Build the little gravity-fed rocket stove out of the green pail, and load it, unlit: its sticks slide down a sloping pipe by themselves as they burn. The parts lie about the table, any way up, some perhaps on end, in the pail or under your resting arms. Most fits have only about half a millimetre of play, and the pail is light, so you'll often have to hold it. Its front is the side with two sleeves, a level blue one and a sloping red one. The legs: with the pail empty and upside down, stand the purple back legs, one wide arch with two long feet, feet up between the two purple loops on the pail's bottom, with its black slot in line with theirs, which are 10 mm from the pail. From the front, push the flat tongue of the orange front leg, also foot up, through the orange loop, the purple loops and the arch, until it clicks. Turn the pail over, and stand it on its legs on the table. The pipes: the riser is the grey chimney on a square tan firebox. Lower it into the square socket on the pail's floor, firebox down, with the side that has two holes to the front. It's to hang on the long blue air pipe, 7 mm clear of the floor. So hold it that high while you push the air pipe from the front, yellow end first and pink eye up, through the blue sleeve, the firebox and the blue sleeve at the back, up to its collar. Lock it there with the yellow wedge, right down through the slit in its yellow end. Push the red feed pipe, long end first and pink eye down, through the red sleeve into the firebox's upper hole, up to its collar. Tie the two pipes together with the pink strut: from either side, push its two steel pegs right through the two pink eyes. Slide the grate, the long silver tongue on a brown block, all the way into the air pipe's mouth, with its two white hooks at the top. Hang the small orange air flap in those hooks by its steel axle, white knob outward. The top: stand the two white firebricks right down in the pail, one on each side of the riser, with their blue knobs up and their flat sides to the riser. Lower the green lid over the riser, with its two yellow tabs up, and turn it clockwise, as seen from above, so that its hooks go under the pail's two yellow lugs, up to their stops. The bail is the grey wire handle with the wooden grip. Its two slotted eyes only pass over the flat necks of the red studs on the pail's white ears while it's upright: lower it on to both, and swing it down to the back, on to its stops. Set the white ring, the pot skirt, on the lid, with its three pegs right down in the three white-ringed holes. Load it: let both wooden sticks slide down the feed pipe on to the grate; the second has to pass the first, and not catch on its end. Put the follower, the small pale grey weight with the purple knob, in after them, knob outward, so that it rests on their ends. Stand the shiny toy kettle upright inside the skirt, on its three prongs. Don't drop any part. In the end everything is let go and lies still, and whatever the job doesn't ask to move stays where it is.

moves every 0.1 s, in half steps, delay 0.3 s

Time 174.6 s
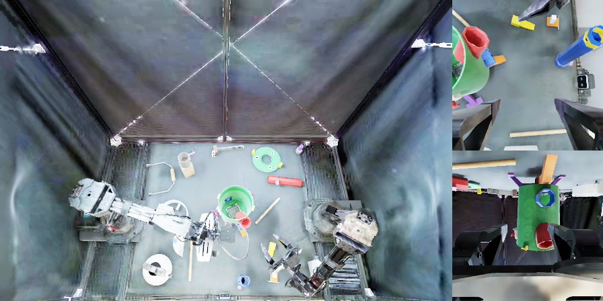C563 R541773289445522580418500443059 L493744280543590492508505600062

L541512430500524492500
L529508443501518494500
L525506453501516494500
L525504459501516496500
L523504461499514496500
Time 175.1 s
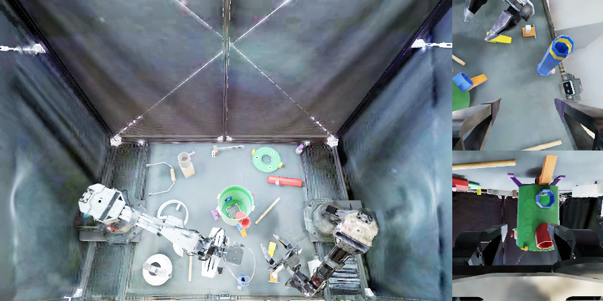C563 R541773289445522580418500443059 L500747267546588485525504597062

L518504465499512496500
L515502469499510496500
L514502472499508496500
L513500476499508496500
L511502479500508498500
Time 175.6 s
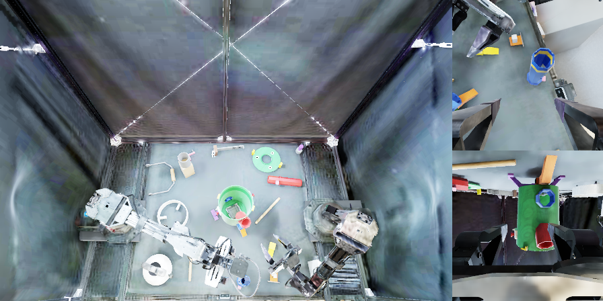C563 R541773289445522580418500443059 L504748261546587481533503594062

L511500479500508498500
L511500479500506498500
L506500484
L503500487
L502500491
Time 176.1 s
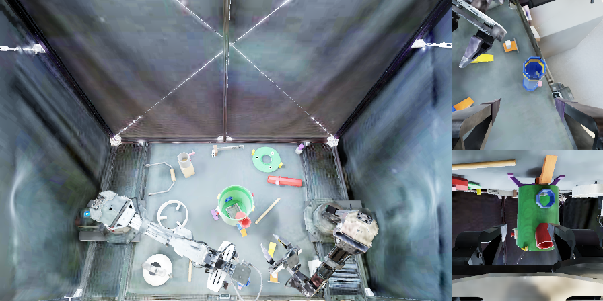C563 R541773289445522580418500443059 L506748257546586479538502592062

L500500492
L501500494
L501500494
L501500494
L501500494
L501500494
L501498494
L501498496
hold
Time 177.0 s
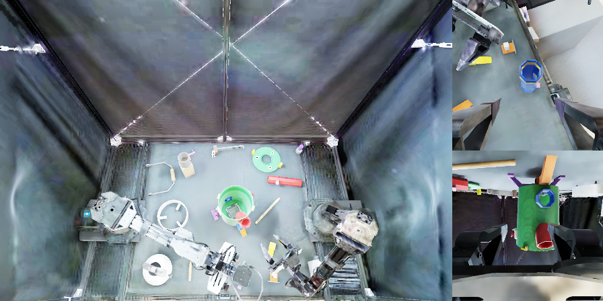C563 R541773289445522580418500443059 L506748256546586479539502592062

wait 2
L513518495
L522538490
L528550489
L528552489
L519532493
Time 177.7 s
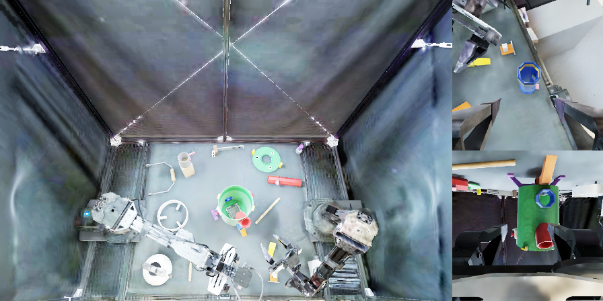C563 R541773289445522580418500443059 L508751254546586478539502592062

L517530494
L519526493
L519530493
L512518497
L510514498
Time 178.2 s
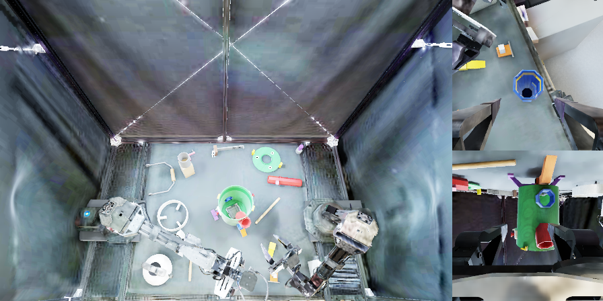C563 R541773289445522580418500443059 L513760252546586478539502592062

L510512498
L510514498
L510512498
L510512498
L510512498
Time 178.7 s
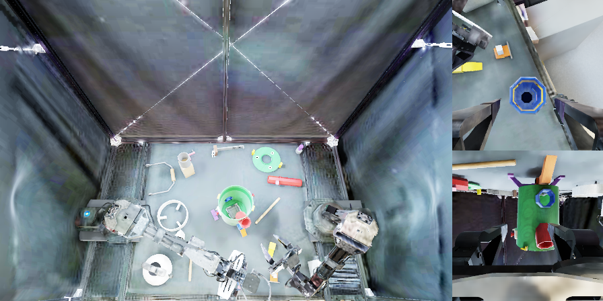C563 R541773289445522580418500443059 L515764251546586478539502592062

L508510500
L506504501
L502498501
L502496501
L502496501
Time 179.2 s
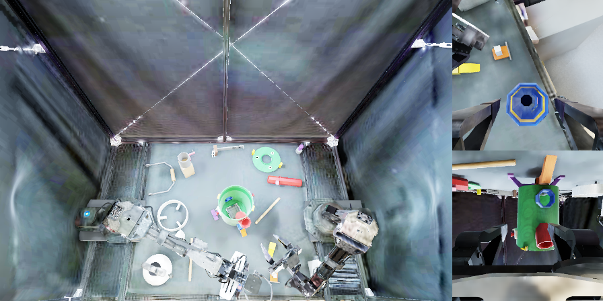C563 R541773289445522580418500443059 L516767250546586478539502592062

L501498504
L500496502
L501496504
L501498504
L501498504
L501498504
L501498504
L501498504
L501498504
L501498504500500500460
L501500504500500500460
L500500502500500500460
L500500500500500500468
L500500500500500500468
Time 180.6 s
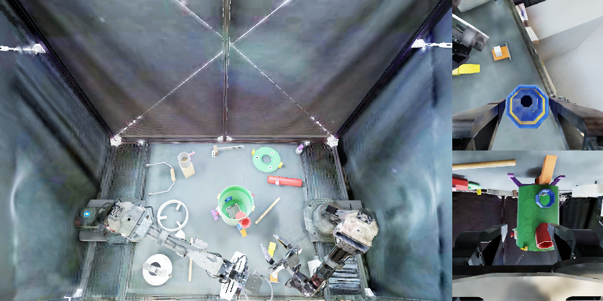C563 R541773289445522580418500443059 L516767250546586478540502592033

L500498502500500500468
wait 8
L499476502
L499452502
L481420515498484499490
L464396528495472497490
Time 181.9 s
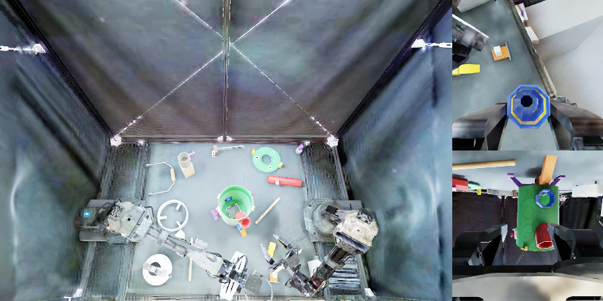C563 R541773289445522580418500443059 L516767250546586478540502592033

L444376539492458492490
L428372542489450490490
R479486482509494502495 L416384543487448489490
R458472465517488504495 L413394546487446489490
R436456448529482507500 L415398550486444485490
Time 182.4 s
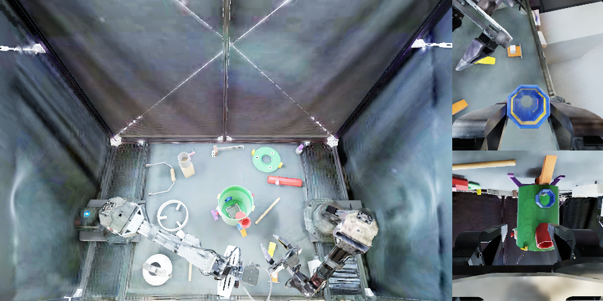C563 R541773289445522580418500443059 L510747257551585486516506599033

R421448439533480510500 L416402552484442483490
R413444433536482512500 L416402552481442480490
R412442429539486515500 L418406551480442478490
R412444429539490517500 L432426543483454480490
R412442429540492519500 L447446536488466484490
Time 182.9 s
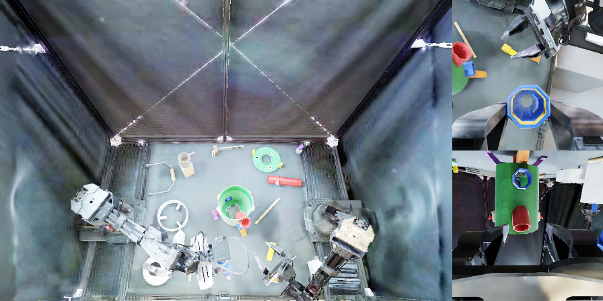C563 R527763278435504575425508434055 L493723267564577501472522594033

R413442433538496520500 L462464528491474488490
R416444434536498520500 L469472524491476490490
R431454453527500516500 L475484516494482493490
R443464471520500514500 L481490513499488494490
R458474490513500509500 L487500507501494498490
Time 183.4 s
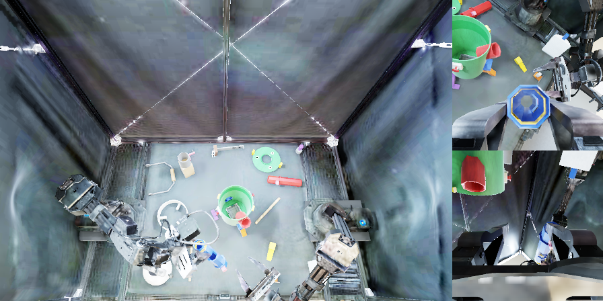C563 R511752264432477570427517434055 L483709273571569510452538579033

R467480500508498506500 L495506503
R477486506 L497512503
R480490509 L499514502
R487494505 L498512500
R494494501 L498512500
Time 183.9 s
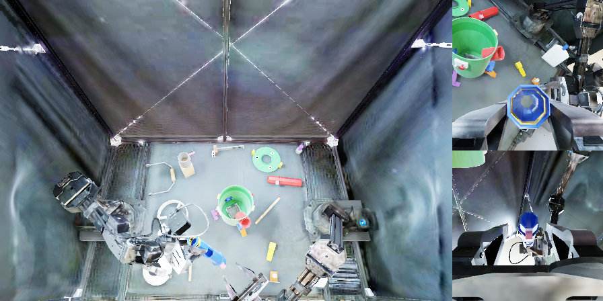C563 R500745260435464567425520437055 L480706275573567513448543574033

R498494499 L498512500
R498496499 L498510500
R498494499 L498510500
R498496499 L498512500
R498496499 L498512500
R498496499 L498510500
R498496499 L498510500
R500496498 L498512500
L498512500
L498510500
L498510500
L498512500
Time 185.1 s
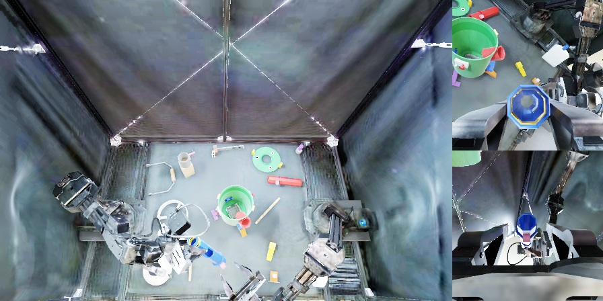C563 R498745261434463566425520436055 L480706275573567513448542574033

L498512500
L498510500
L498510500
L498512500
L498512500
L498510500
L498510500
L499518502507500502490
L497524503507500504490
L497528503510500506490
L496522501507500504490
L498518500507500502490
L500512500
L500508500504500501490
L500506498
L501502498502500500490
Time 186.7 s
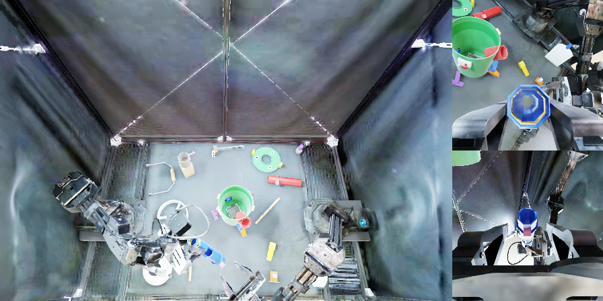C563 R498744261434463566425520436055 L480707276572568514447540575033

hold
L501500498
L501500498500500500490
L501500498
L502500500
L502502500
L504504499
L504504499
L504506499
L504506499
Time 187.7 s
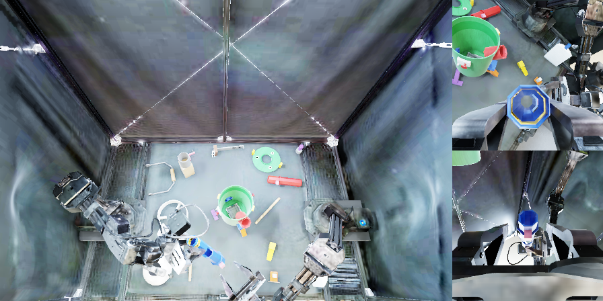C563 R498744261434463566425520436055 L479707275572568513448541574033

L504508499
L504508499
L504508499
L504508499
L504508499
L504508499
L504508499
L504508499
L504506499
L502506500
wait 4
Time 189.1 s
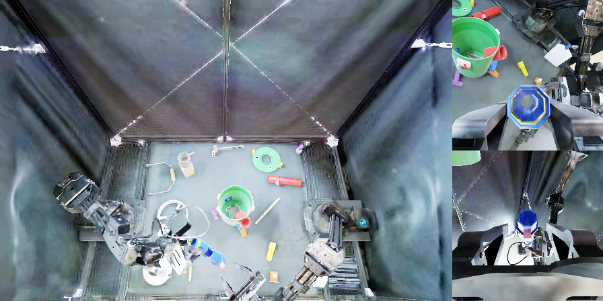C563 R498744261434463566425520436055 L480707275572568514447541574033

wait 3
R489492513
R479486522
R474482529
R482490521
R485494514
R486494512
R488492511
R489492513500502500500
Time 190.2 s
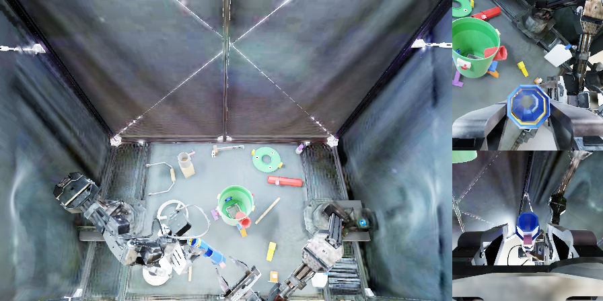C563 R494741265435464566425519437055 L480707275572568514447541575033

R489494513
R489494513
R488492511
R492494508
R495498503
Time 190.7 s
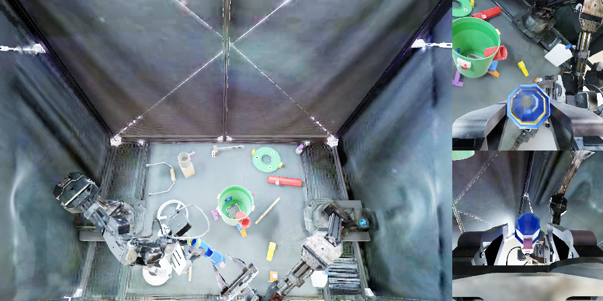C563 R492740268435464567425520437055 L480707275572568514447541575033

hold
hold
hold
R500500500500500502460
R500500500500500502460
R500500500500500500460
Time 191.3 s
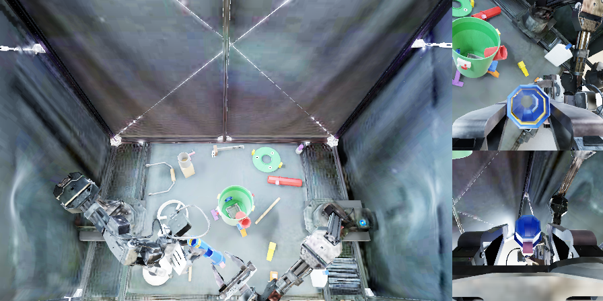C563 R491739269435463567425520437055 L480707275572568514447541575033

R500502500500500500468
R500500500500500500468
R500500500500500500468
hold
hold
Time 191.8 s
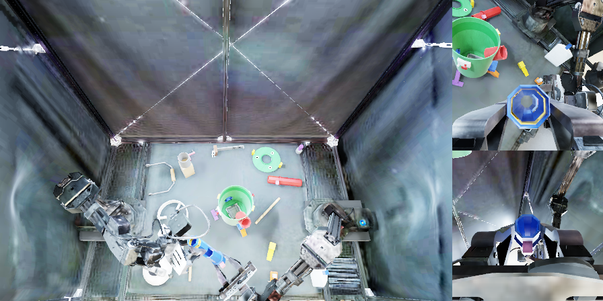C563 R491739269435463566425520437034 L480707275572568514447541575033

hold
hold
L500500500500500498519
L500500500500500498519
L500500500500500498516
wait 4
L481484497
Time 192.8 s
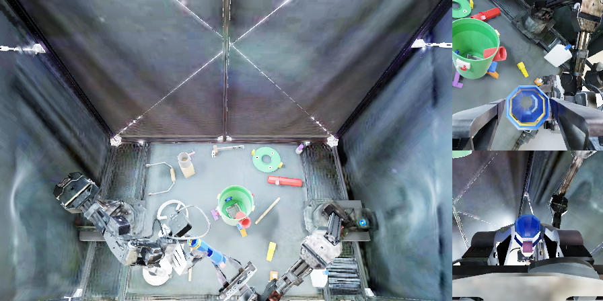C563 R491739269435463566425520437034 L480707275573567514448541575051

L466468494
L435454487509514504500
L411442483518526506500
L398456486540548513512
L395472491558566519512
R525492486495502487490 L412490518570570526507
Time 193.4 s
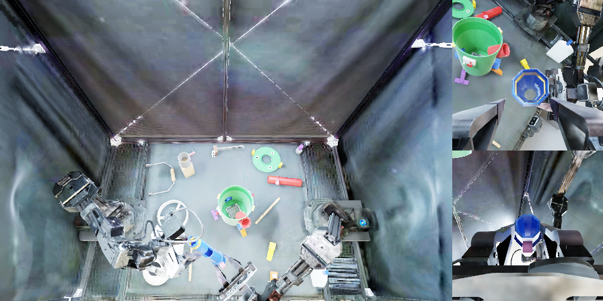C563 R491739269435463566425520437034 L471703273571569514452533581051

R551484471487506472490 L430502540577566528500
R580508449468506463490 L458516580578550532500
R596546431452504456490 L477524607577540537500
R595580435445504460490 L494530625567524539500
R590596447442508467490 L504532635559510539500
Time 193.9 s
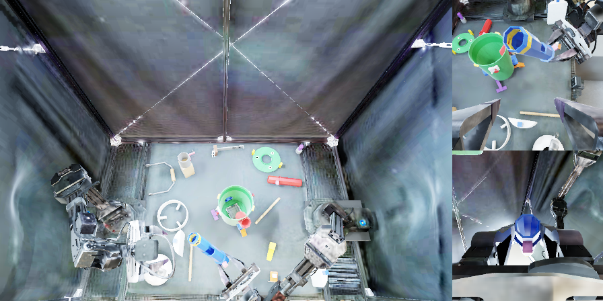C563 R497738267434477572425525439034 L453701277565575517501477597062

R587606460442514473490 L507536636549502541500
R585610467443516477490 L506538634544498543500
R585610471445518478490 L506542632538494546500
R590610472448518480490 L505546629535494549500
R596610479450524481490 L506556624529494552500
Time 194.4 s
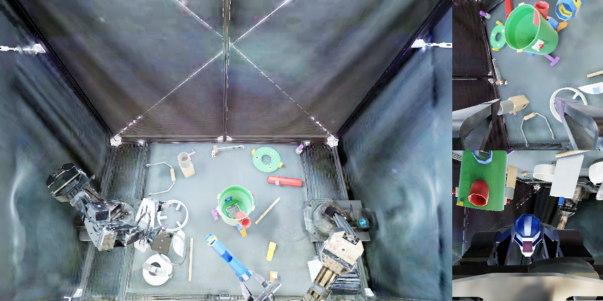C563 R516758256440526576425515436034 L454708305544578544528441576062

R599608484452526481490 L507560620526494555500
R583588488463522484490 L508568617520496557500
R568570493472518486490 L509572613514498558500
R552554504479516491490 L510580609508502558500
R544548512484514492490 L510584607506504556500
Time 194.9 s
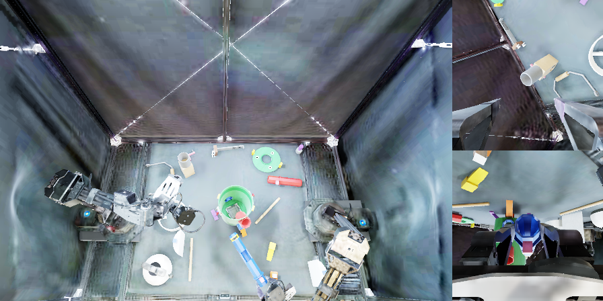C563 R533777252456558569416501446034 L455718329516578561550440563062

R525532519490508494490 L508592601499506556500
R510520522497504495490 L505596596496506552500
R502512518 L498602591492508549500
R504510516 L493602588489508548500
R504508509 L490584568491506537500
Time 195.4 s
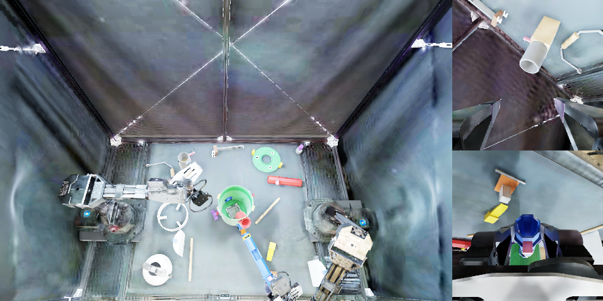C563 R541786253466571562411498454034 L457737355483574565577468556062

R506508507 L488566550492504527500
R506510507 L490550533494502518500
R506510507 L490540527494502516500
R506510507 L489532523495500512500
R506508509 L490526517496500509500
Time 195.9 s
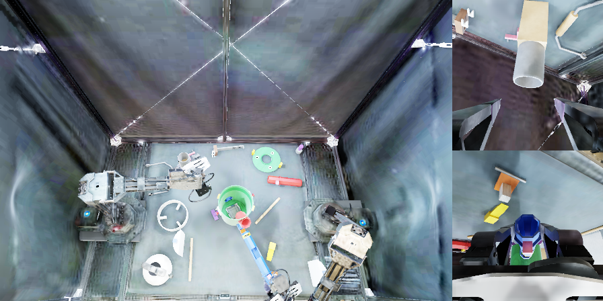C563 R541787254467571562411498455034 L456754368469572562586493551062

R505508505 L490516511497498505500
R503506503 L491508506
R503504503 L493504504
R503504503 L493504504
R503506503 L493504504
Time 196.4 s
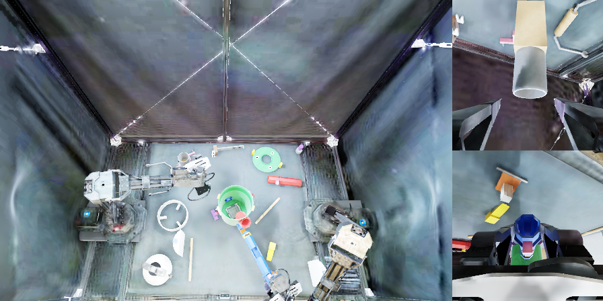C563 R541787254467571562411498455034 L455758371466571562587498550062

R502506501 L493504504
R502504501 L493504504
R502504501 L493504504
R502504501 L494502501
R502504501 L496502501
R502504501
R502504501
R500504502
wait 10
L495512512
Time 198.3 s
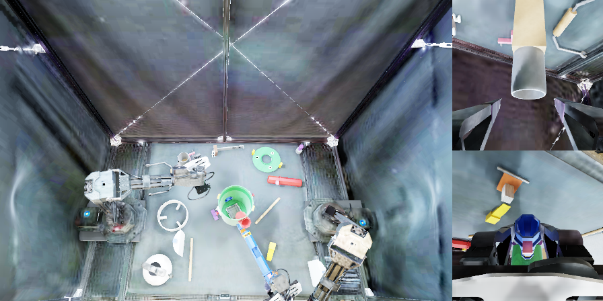C563 R541788255468571563411499455034 L455759371465571561586499551062

L488522519
L487526524
L492518516
L495514514
L495514512
L493514512
L495514512
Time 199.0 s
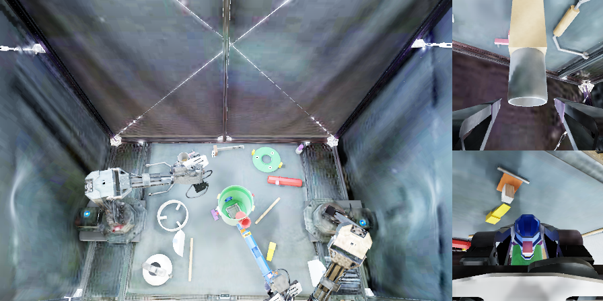C563 R541788255468571563411499455034 L452763375465572560586500551062

L495512512
L495512512
L496512509
L497508505
L499504502
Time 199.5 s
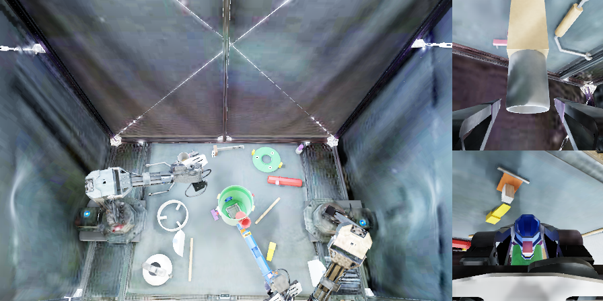C563 R541788255468571563411499455034 L451766377465572560586500551062

hold
hold
L500500502502498500460
L500500500502498500460
L500500502500500500460
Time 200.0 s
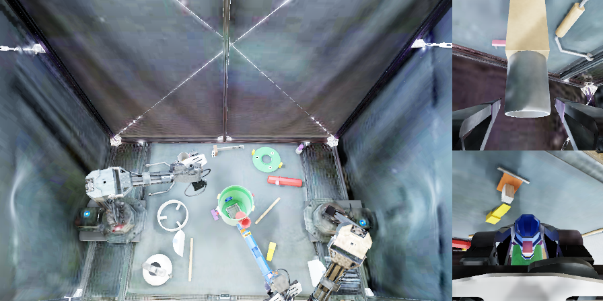C563 R541788255468571563411499455034 L450767378465572560586500551062

L500500502500500500460
L502500500500500500460
hold
hold
hold
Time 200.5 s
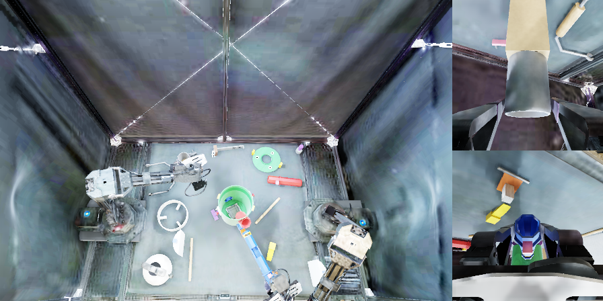C563 R541788255468571563411499455033 L450767378465571560586500551051

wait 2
L502476500
L502454500
L518418487497510497490
L533388475494520493490
L547372457492532492490
L557374447489540490490
L561378440489542490490
L561378440491542490490
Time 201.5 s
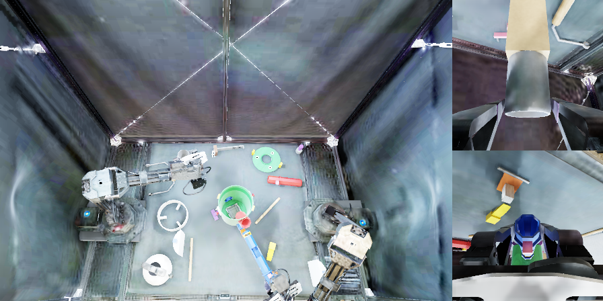C563 R541788255468571563411499455033 L454753375468573560590505543051

L563380437491546490490
L563380437491548490490
L564384435493550489490
L564386433495550489490
L569394427496556491490
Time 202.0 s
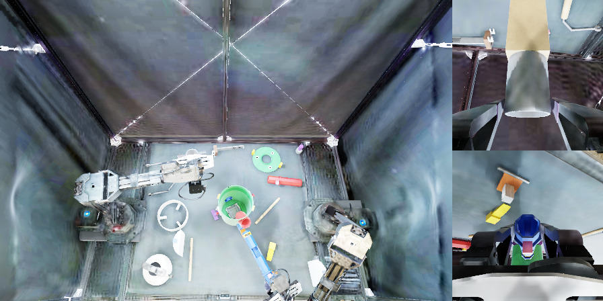C563 R541788255468571563411499455033 L466733365487579560599506514051

L574404426496558493490
L581414420500562490490
L582420416501564489490
L589434410503570489490
L594446407507574486490
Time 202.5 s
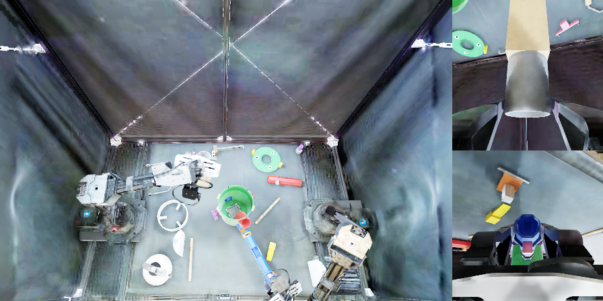C563 R541788255468571563411499455033 L480712351514582556596502473051

L596470406510576483490
L596488404512576483490
L574506422511558485490
L551512440509542487490
L531514457506528490490
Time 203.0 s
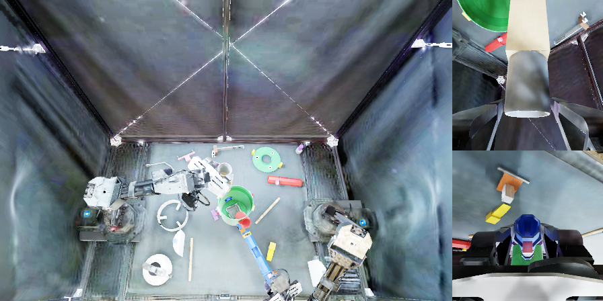C563 R541788255468571563411499455033 L500703334546577543569500428051

L519510467506522490490
L506506476502514491490
L498502482500510492490
L493490487501506494490
L493484489501504494490
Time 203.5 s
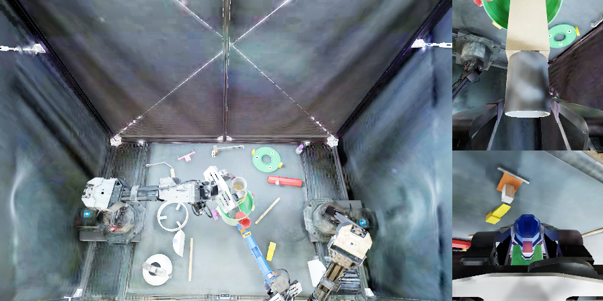C563 R541788255468571563411499455033 L511710324560573534548502412051

L493480489501504494490
L493476489501504494490
L493478489499504494490
L493478489499502494490
L494476491499502494490
